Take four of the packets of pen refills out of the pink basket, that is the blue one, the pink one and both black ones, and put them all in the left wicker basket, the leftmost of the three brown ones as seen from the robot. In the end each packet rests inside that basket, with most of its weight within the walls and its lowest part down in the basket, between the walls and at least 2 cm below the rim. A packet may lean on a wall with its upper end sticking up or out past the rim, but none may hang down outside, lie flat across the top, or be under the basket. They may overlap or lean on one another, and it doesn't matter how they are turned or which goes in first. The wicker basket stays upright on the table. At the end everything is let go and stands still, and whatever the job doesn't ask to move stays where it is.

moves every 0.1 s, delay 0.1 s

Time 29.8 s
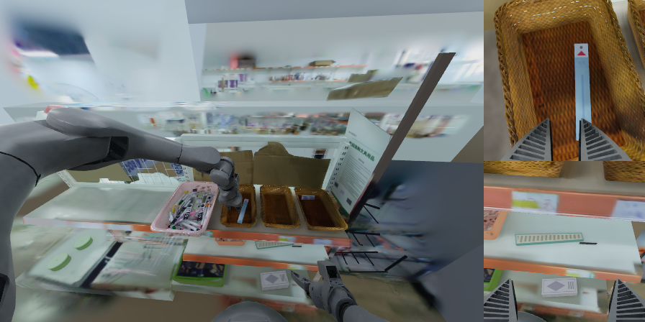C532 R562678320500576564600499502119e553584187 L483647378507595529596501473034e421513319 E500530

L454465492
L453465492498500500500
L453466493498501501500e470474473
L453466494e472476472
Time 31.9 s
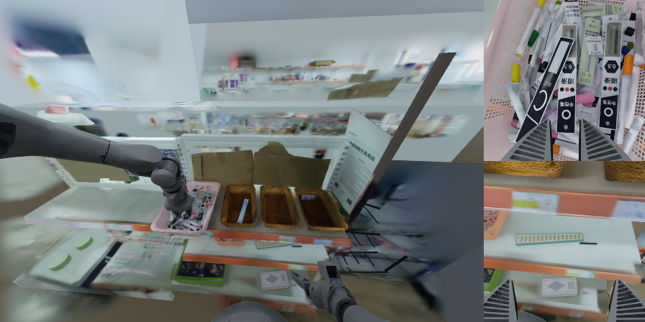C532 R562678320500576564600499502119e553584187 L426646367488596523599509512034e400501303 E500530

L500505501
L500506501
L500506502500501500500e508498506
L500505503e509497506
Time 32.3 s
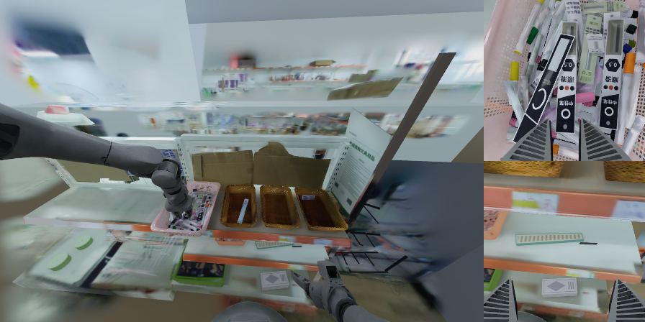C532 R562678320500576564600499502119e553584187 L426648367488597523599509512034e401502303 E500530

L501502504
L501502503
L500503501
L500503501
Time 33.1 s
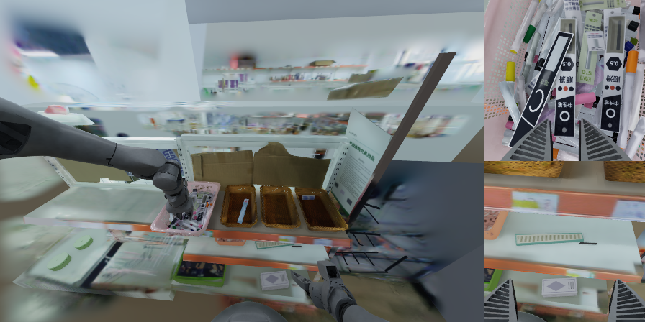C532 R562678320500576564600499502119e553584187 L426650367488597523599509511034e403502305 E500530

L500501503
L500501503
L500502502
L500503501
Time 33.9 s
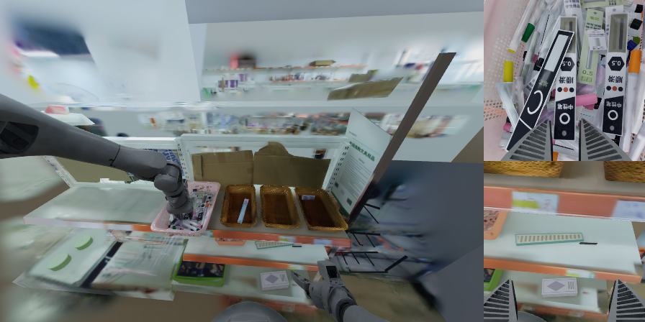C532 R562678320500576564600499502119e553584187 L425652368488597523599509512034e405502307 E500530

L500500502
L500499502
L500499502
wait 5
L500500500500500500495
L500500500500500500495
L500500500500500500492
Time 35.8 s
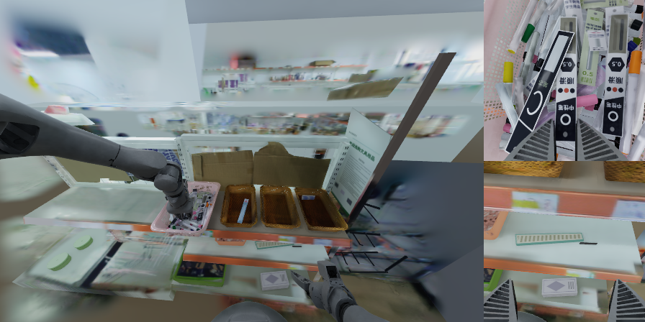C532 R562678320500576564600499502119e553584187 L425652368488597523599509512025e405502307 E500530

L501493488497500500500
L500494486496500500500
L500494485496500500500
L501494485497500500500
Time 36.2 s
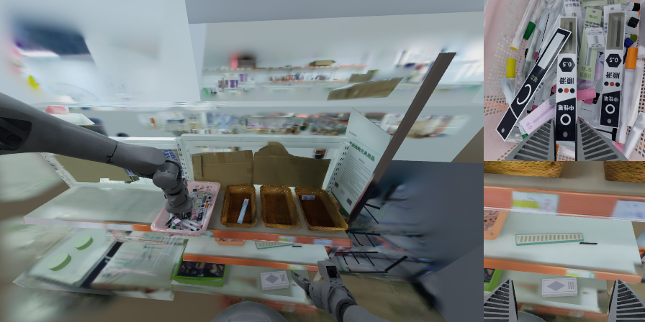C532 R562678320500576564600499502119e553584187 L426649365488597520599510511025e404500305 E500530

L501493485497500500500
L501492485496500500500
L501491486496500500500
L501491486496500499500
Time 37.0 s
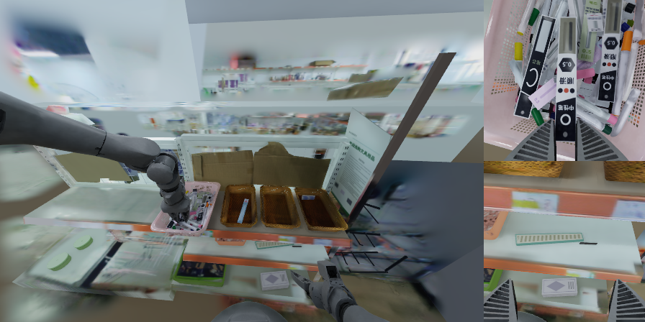C532 R562678320500576564600499502119e553584187 L426642358489598514599510511025e402495301 E500530

L506487493
L510483497
L519479502499503499500
L526478504500506499500
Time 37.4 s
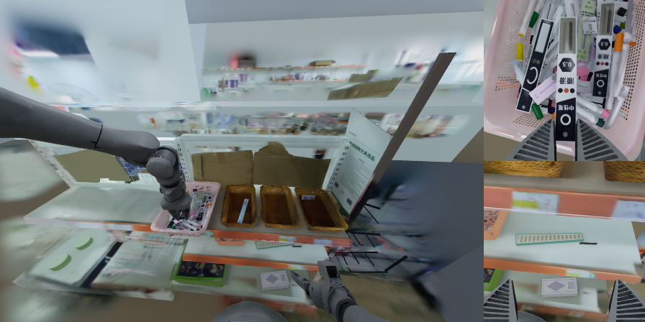C532 R562678320500576564600499502119e553584187 L429636357489598514599509510025e403492300 E500530

L533475506501509498500
L539474506501511497500e517480500
L542473506502513497500e518480500
L541472508503513497500
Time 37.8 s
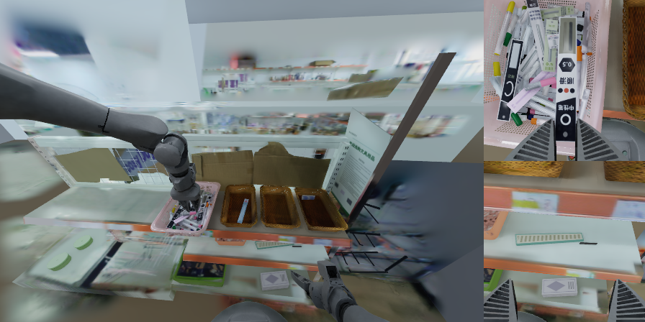C532 R562678320500576564600499502119e553584187 L443626361495598518600506498025e408486300 E500530

L541472508502513497500
L539473509502513497500
L538474509502513497500
L538474509503513498500
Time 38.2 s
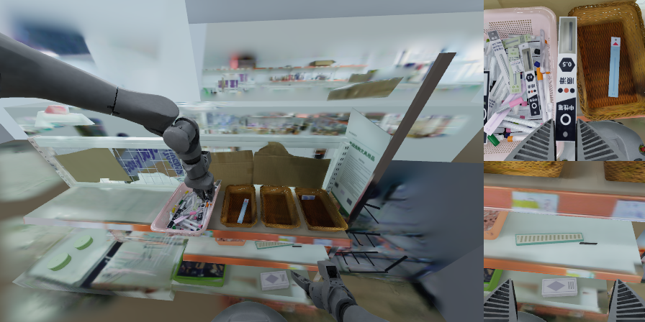C532 R562678320500576564600499502119e553584187 L463613367505597522598500478025e414480300 E500530

L521485505502508499500
L505496500
L498501498
L498501498
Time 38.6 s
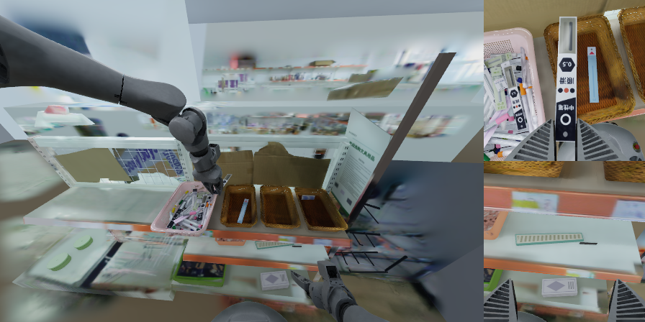C532 R562678320500576564600499502119e553584187 L469609368508597524596499472025e416478300 E500530

L498501498
L498501499
L498500499
hold
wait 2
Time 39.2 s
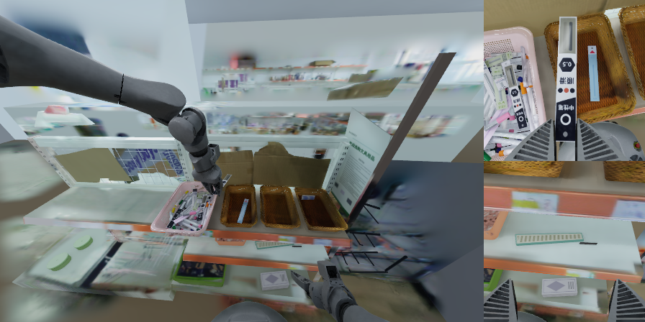C532 R562678320500576564600499502119e553584187 L468609368507597523596499471025e417479301 E500530

hold
L501507503e505503506
L506525511500498501500e513513518
L513549519500497502500e523529533
L521572520500498502500e532545543
L529588513e537558544
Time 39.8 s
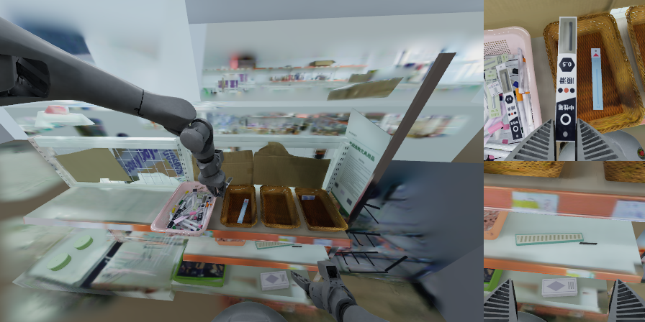C532 R562678320500576565600499502119e553584187 L472625375505597525597502474025e424489310 E500530

L539593503499499500500e539565540
L543588494e537566531
L539573488499500498500e531557520
L526549487e520538511
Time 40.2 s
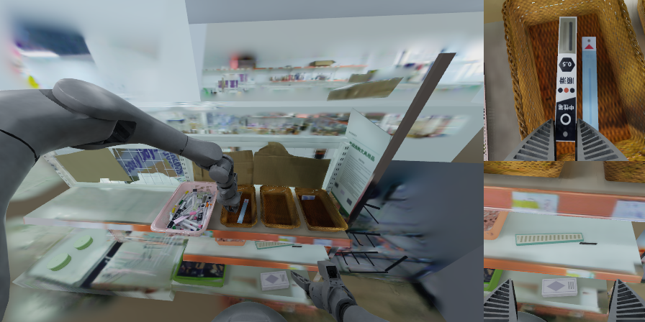C532 R562678320500576565600499502119e553584187 L487657376506597524597501474025e435508322 E500530

L513522492e509517504
L505506498
L502500502
L501500502
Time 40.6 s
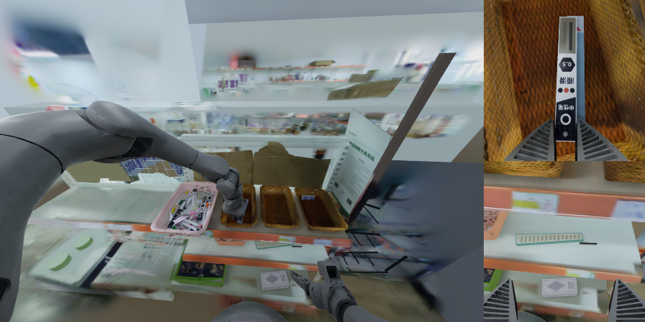C532 R562678320500576565600499502119e553584187 L490663374506597524597500474025e439515324 E500530

L502500502
hold
hold
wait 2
L500500500500500500514
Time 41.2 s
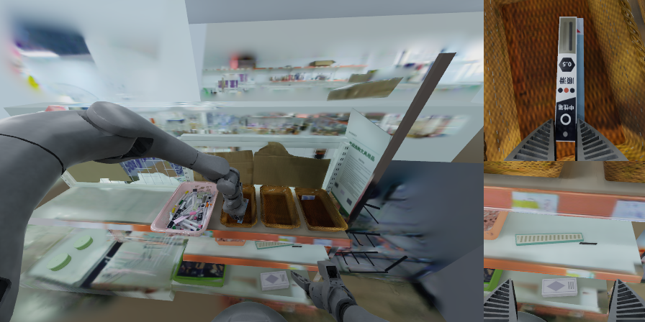C532 R562678320500576565600499502119e553584187 L490663374506597524597500474025e439515324 E500530

L500500500500500500508
hold
hold
hold
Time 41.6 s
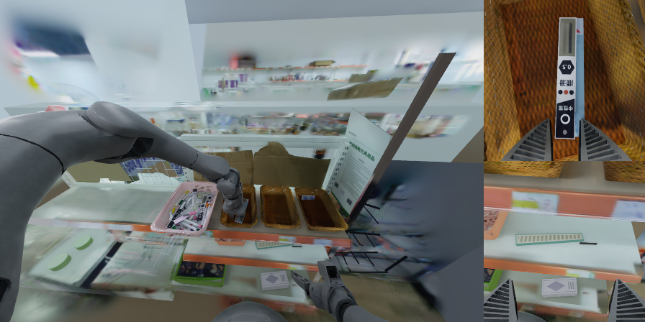C532 R562678320500576565600499502119e553584187 L490663374506597524597500474033e439515324 E500530

hold
L499494500
L499487500
L495477498
L490471496
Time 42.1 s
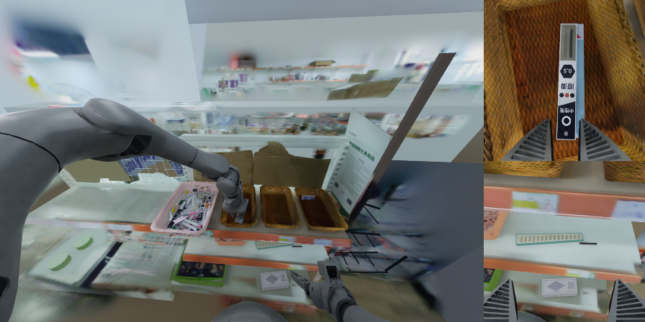C532 R562678320500576565600499502119e553584187 L490659375506597525597500474033e438512323 E500530

L477467496
L466466496
L458466495
L457466497499501500500
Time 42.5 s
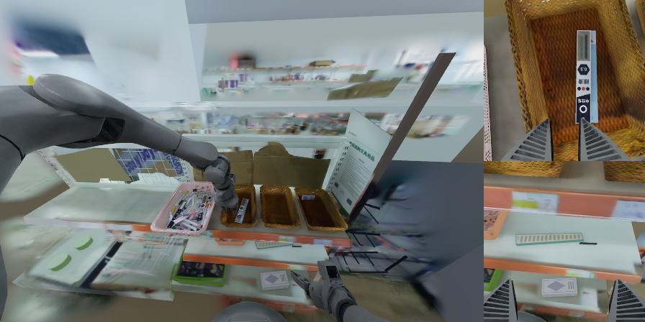C532 R562678320500576565600499502119e553584187 L478646373506597524597500475033e427502318 E500530

L455466497
L455467497500501499500
L455467496
L455467496500501499500
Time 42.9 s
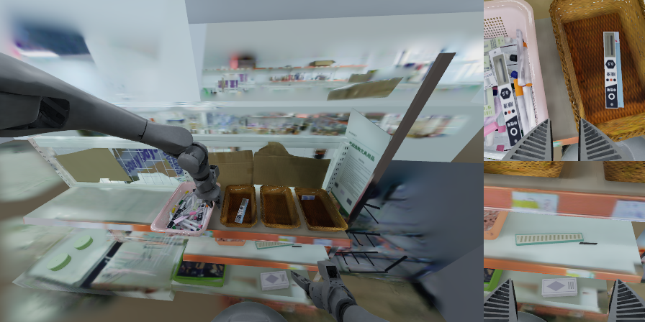C532 R562678320500576565600499502119e553584187 L459634372507597524596500473033e413493308 E500530

L456467496
L456467496
L474479497
L491491499
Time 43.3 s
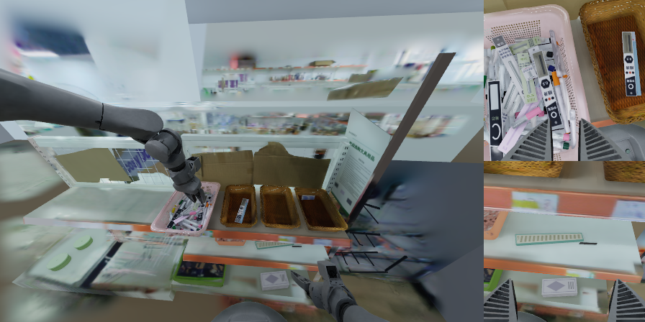C532 R562678320500576565600499502119e553584187 L444623371507597524596500473033e404488298 E500530

L499499498
L500500497
L500500497
L500500498
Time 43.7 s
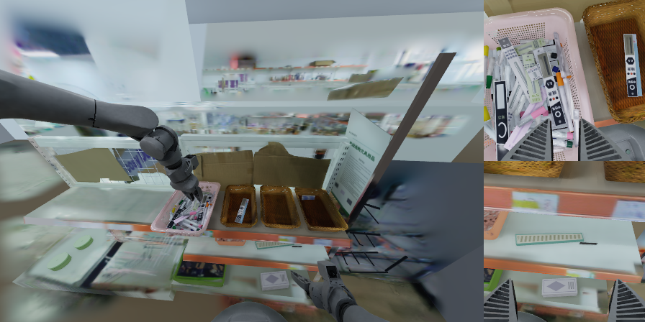C532 R562678320500576565600499502119e553584187 L444622371507597524596499473033e403488297 E500530

hold
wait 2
L500509500499499498500e500505504
L500530501496494494500e498520511
L495554503493487490500e494537518
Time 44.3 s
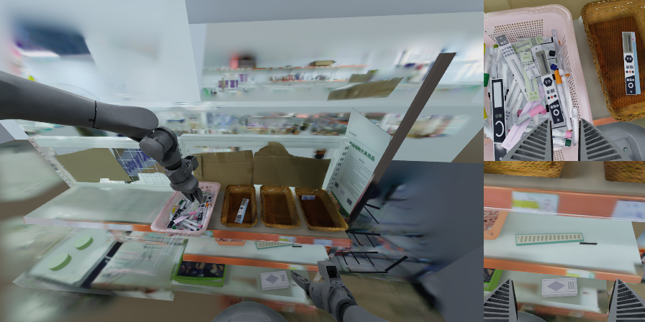C532 R562678320500576565600499502119e553584187 L444626370510597522597495475033e402492299 E500530

L489570500492483488500e492548519
L484570495493483490500e492547514
L486550495495488494500e494533508
L492524497498494497500e497516503
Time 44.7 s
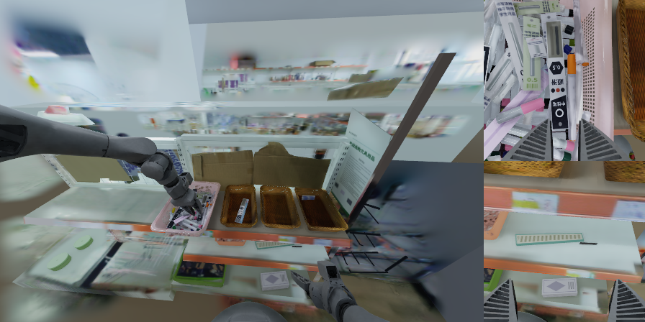C532 R562678320500576565600499502119e553584187 L439650370520597516598481496033e400505304 E500530

L498507500
L500501502
L501500502
L501500502
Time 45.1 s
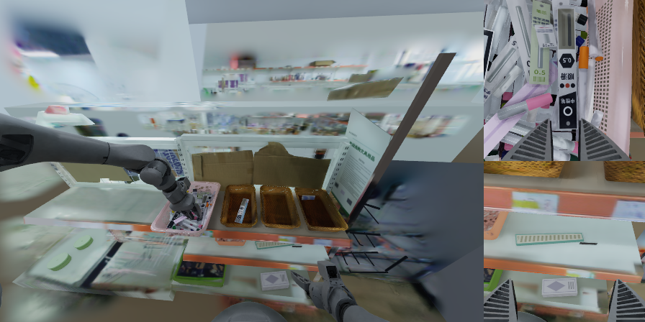C532 R562678320500576565600499502119e553584187 L439652369520597516598480498033e399508304 E500530

L501500502
hold
hold
hold
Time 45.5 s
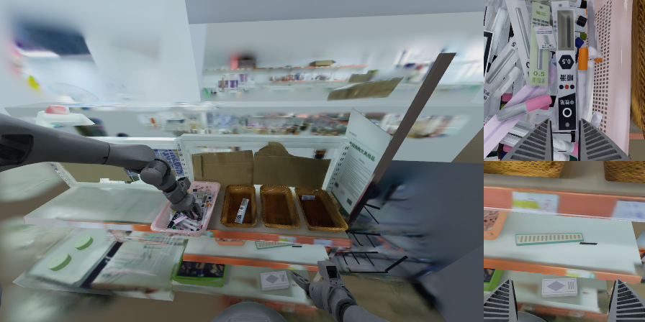C532 R562678320500576565600499502119e553584187 L439652369520597516598480498033e399508305 E500530

hold
L500501501
L500502501
L501503501
L501503502
L501502502
L501502502
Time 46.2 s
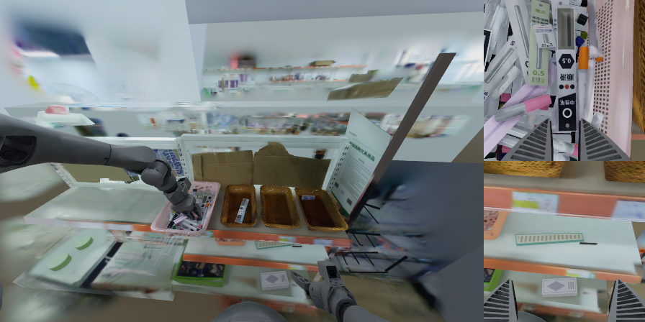C532 R562678320500576565600499502119e553584187 L439653370520597516598480498033e400508305 E500530

L501502502
L501503502500501500500
L501503502
L500503501
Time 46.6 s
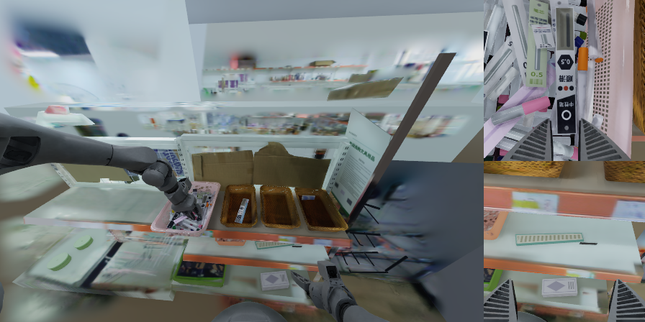C532 R562678320500576565600499502119e553584187 L440654370521597516598479498033e400509306 E500530

hold
L500502502
L500502502
L500503502
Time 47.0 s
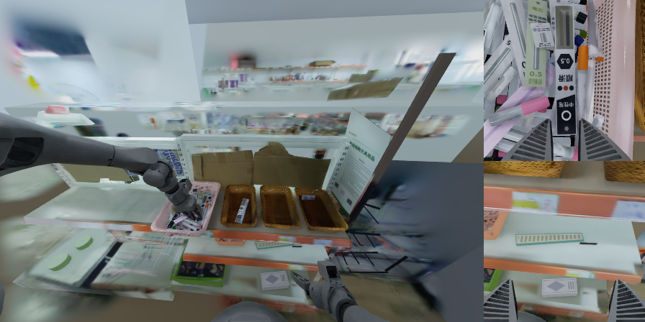C532 R562678320500576565600499502119e553584187 L440655370521597516598479497033e401510306 E500530

L500503502
L500503502
L500502502
L500501502
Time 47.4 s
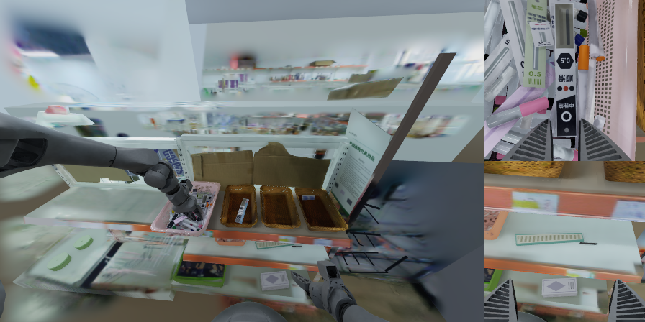C532 R562678320500576565600499502119e553584187 L440656370521597516598479497033e401510307 E500530

L500502502
L500503502
L500503502
L500502502
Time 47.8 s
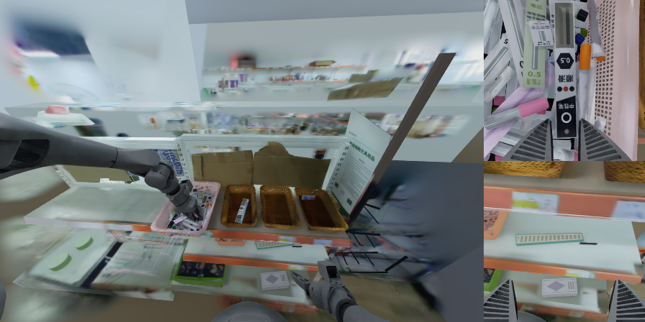C532 R562678320500576565600499502119e553584187 L440657370521597516598479497033e402511307 E500530

L500500500
hold
hold
hold
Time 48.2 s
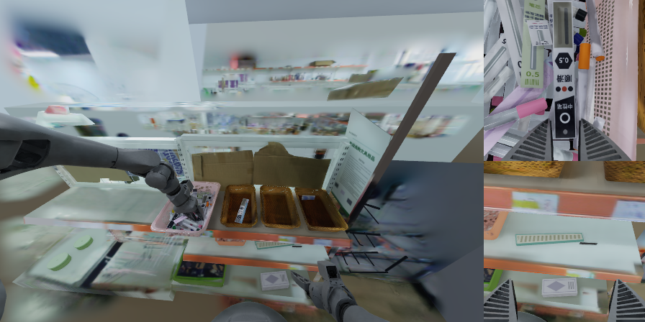C532 R562678320500576565600499502119e553584187 L441657370521597516598479497033e402511307 E500530

L499501501
L499502501
L499502501
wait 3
L500501501500500500495
L500501501500500500495
L499501500500500500492
L499501499500500500492
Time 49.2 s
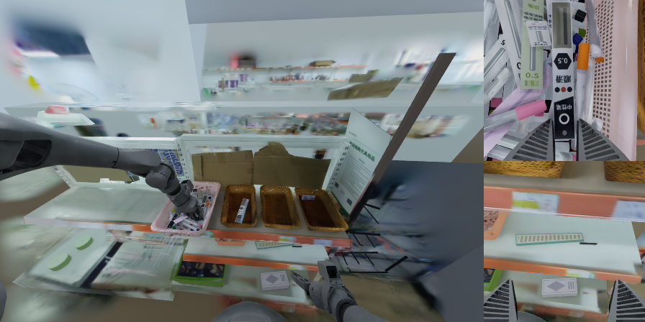C532 R562678320500576565600499502119e553584187 L441657371521596516598479497026e402511308 E500530

L498501499500500500492
L498501499500500500492
L499501499499500501495
L499501499499500501495
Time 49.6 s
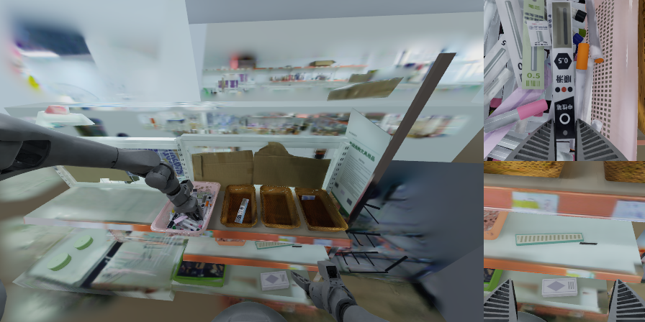C532 R562678320500576565600499502119e553584187 L441657371521596516598479497024e402511307 E500530

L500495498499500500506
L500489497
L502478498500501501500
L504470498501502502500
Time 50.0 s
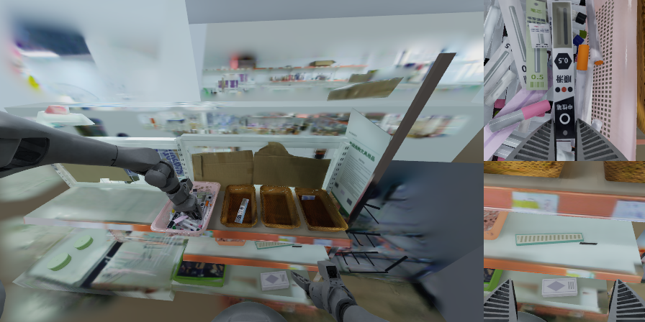C532 R562678320500576565600499502119e553584187 L440654371519597516598481496018e402508306 E500530

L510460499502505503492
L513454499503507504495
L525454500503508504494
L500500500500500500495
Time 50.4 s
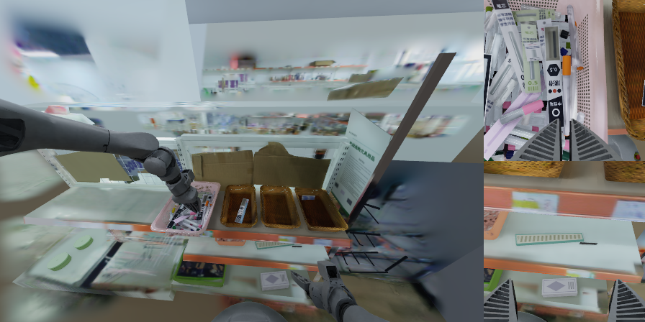C532 R562678320500576565600499502119e553584187 L444638372514597519598488488010e401501303 E500530

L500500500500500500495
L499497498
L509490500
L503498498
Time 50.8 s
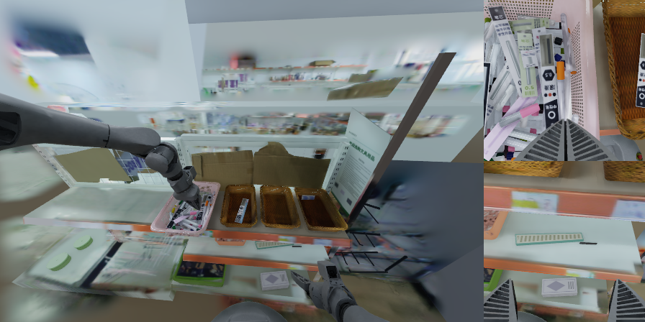C532 R562678320500576564600499502119e553584187 L443638372514597519599488487000e401499303 E500530

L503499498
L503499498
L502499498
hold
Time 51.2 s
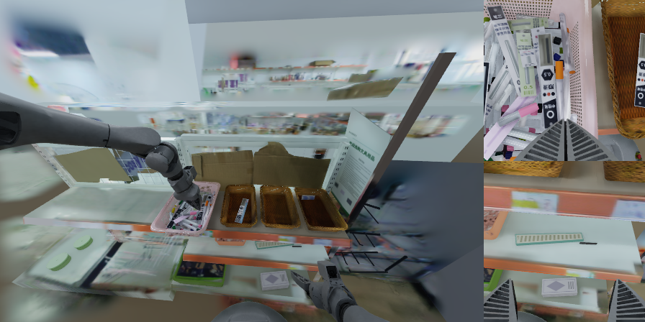C532 R562678320500576564600499502119e553584187 L444638372514597519598488488000e402499303 E500530

hold
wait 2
L498506499499499499532
L496510499499499498532
L494513498499499498519
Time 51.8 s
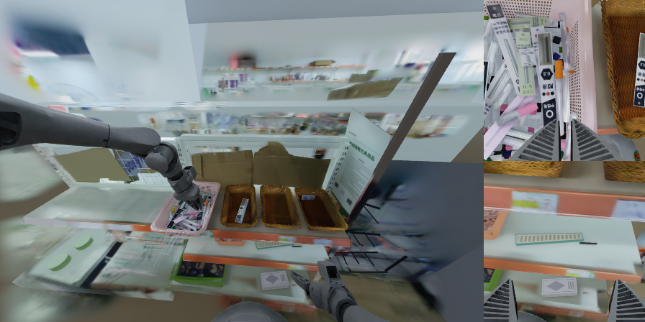C532 R562678320500576564600499502119e553584187 L444639371516597518598486489029e401500303 E500530

L492513498499499498500
L493512498
L493511498499500499500
L495509499
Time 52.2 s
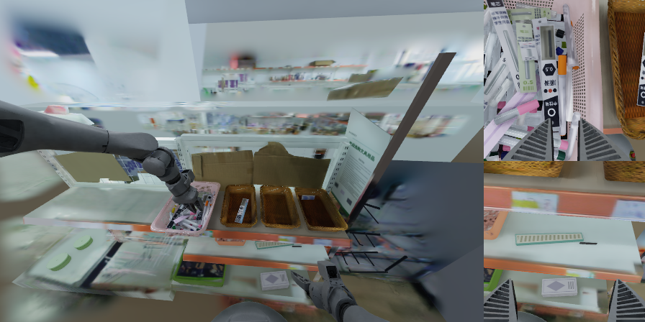C532 R562678320500576564600499502119e553584187 L443643371519597517598483490031e400502303 E500530

L494508499499499499500
L494508499
L494508499
L495507499500500500500
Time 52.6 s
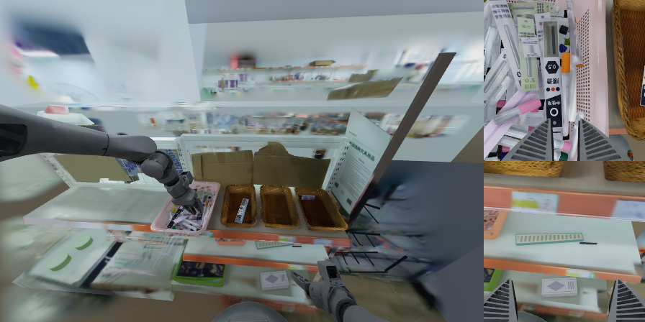C532 R562678320500576564600499502119e553584187 L442645370520597516598481491031e400504304 E500530

L495507500
L495506500500500499500
L495506501
L495506500
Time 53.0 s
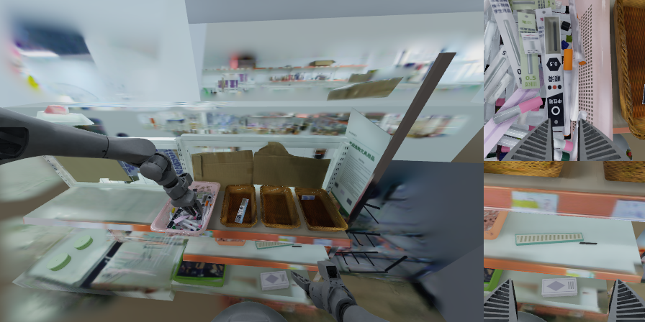C532 R562678320500576564600499502119e553584187 L441647370522596516598480491031e400505304 E500530

L496505499499500500500
L496504500
L496505500
L497504499
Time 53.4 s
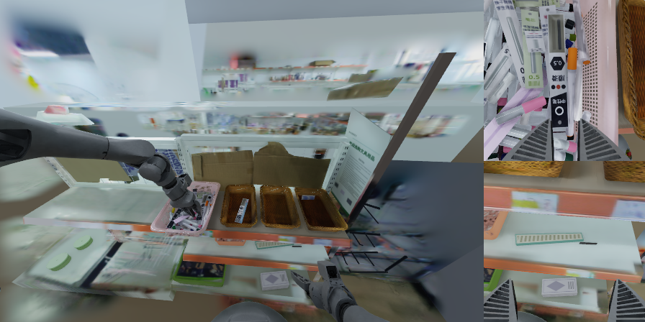C532 R562678320500576564600499502119e553584187 L440648370522596515597479492031e400506304 E500530

L497504500500500500500
L497504500
L496505500
L496505500
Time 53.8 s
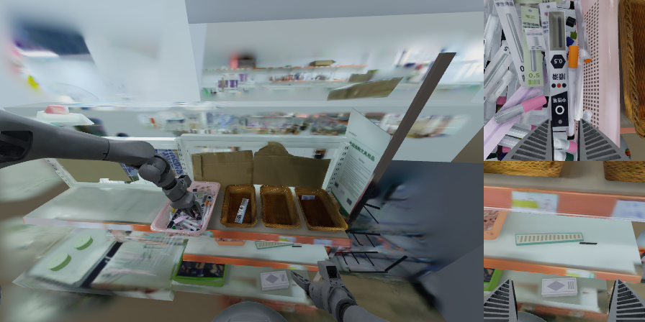C532 R562678320500576564600499502119e553584187 L440649369522596515597478492031e400507304 E500530

L496504501500500500500
L496504502
L496504501
L497503499
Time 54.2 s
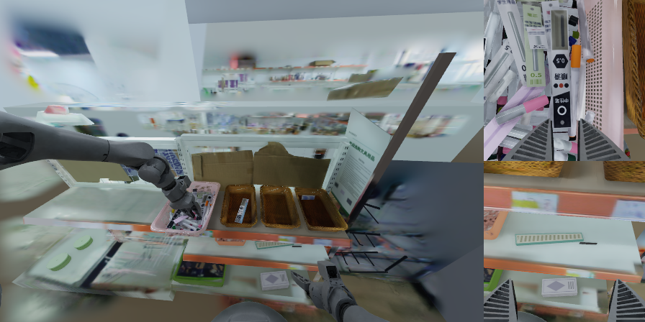C532 R562678320500576564600499502119e553584187 L439651369523596514597478493031e400507305 E500530

L497502500
L497502500
L498502500
L498502500
hold
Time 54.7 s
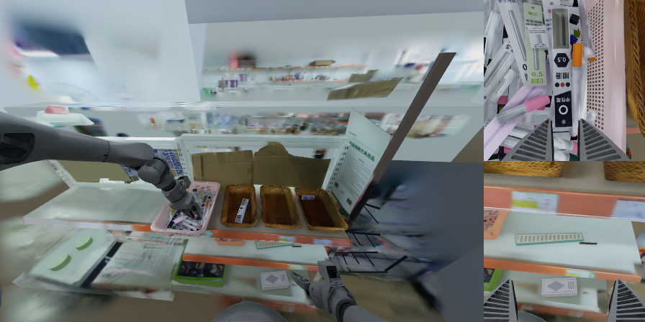C532 R562678320500576564600499502119e553584187 L439651369523596514597478493031e400507305 E500530

hold
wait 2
L500501501500499499500
L500502501
L500503501
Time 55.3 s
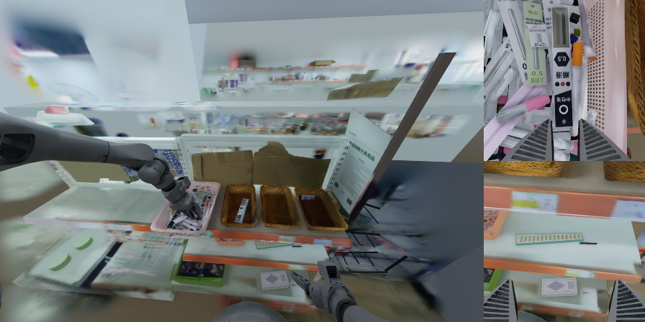C532 R562678320500576564600499502119e553584187 L439652369523596514597478493031e400508305 E500530

L501503501
L501502501
L501502502
L501502502
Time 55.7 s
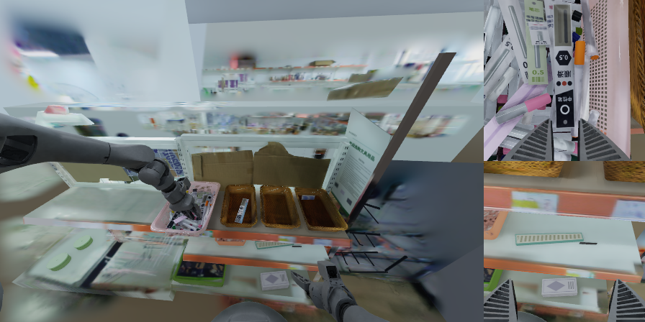C532 R562678320500576564600499502119e553584187 L439653369523596514597478493031e400509305 E500530

L501502502
L501502502
L501501502
L501501502
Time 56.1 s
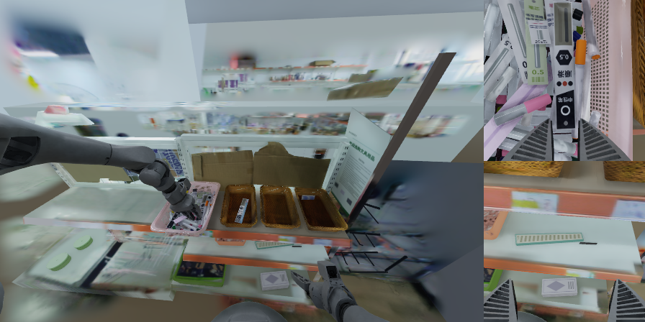C532 R562678320500576564600499502119e553584187 L439654369523596514597478493031e400509306 E500530

L501502502
L501502502
L502502502
L502502503
